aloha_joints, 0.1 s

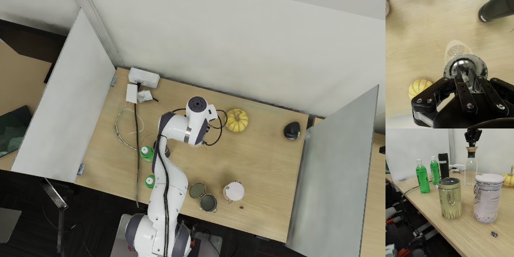R joints 4 20 -8 -89 3 110 9, 668 -27 252, -1 0 -100, 27 96 0, 20. Camera 318 -93 1571, 25 6 -97, 21 -98 0
[0.072, 0.356, -0.139, -1.555, 0.061, 1.926, 0.165, 0.23]

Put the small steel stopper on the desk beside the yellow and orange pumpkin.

[0.073, 0.350, -0.137, -1.571, 0.061, 1.942, 0.167, 0.00]
